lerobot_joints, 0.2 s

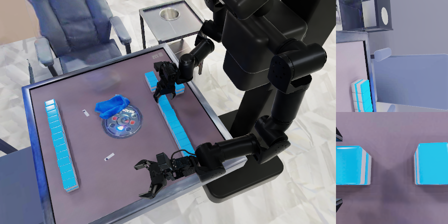R joints 18 -18 24 -114 -98 -28 -83, 279 -187 56, 12 1 -99, -99 1 -12, 76. L joints 0 11 -4 -91 8 13 -6, 571 233 181, 96 -15 -23, -16 -99 -2, 107. Camera 571 581 1116, -22 -53 -82, -92 38 0
{"right_j1.pos": 17.6, "right_j2.pos": -17.6, "right_j3.pos": 23.7, "right_j4.pos": -114.2, "right_j5.pos": -98.1, "right_j6.pos": -28.4, "right_j7.pos": -83.2, "right_grip.pos": 71, "left_j1.pos": 0.3, "left_j2.pos": 11.2, "left_j3.pos": -3.8, "left_j4.pos": -91.5, "left_j5.pos": 8.2, "left_j6.pos": 12.8, "left_j7.pos": -5.6, "left_grip.pos": 100}

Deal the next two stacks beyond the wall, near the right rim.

{"right_j1.pos": 11.5, "right_j2.pos": -18.3, "right_j3.pos": 26.3, "right_j4.pos": -107.2, "right_j5.pos": -101.8, "right_j6.pos": -30.3, "right_j7.pos": -85.7, "right_grip.pos": 60, "left_j1.pos": 0.3, "left_j2.pos": 11.2, "left_j3.pos": -3.8, "left_j4.pos": -91.5, "left_j5.pos": 8.2, "left_j6.pos": 12.8, "left_j7.pos": -5.6, "left_grip.pos": 100}
